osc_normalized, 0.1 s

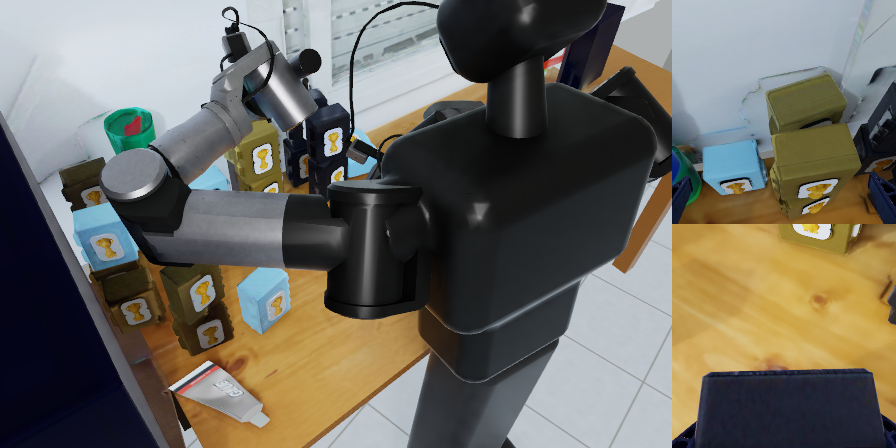R 370 4 129, 46 49 -74, 64 -76 -10, 90. L 513 173 362, 81 -7 -58, -9 -100 0, 102. Camera -360 473 992, 59 -35 -73, -50 -86 0

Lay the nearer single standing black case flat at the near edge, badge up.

[-0.117, -0.028, 0.004, -0.010, 0.136, -0.125, 0.05, 0.000, 0.000, 0.000, 0.000, 0.000, 0.000, -1.00]
